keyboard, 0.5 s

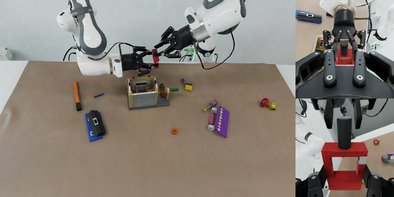R 54 607 690, 97 4 25, 21 40 -89, 61. L 62 532 660, -78 62 9, -21 -39 90, 35. Camera 853, 2 80 60, 100 -3 0

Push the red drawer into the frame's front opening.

R> x40 L> a3 f2 w1 x1
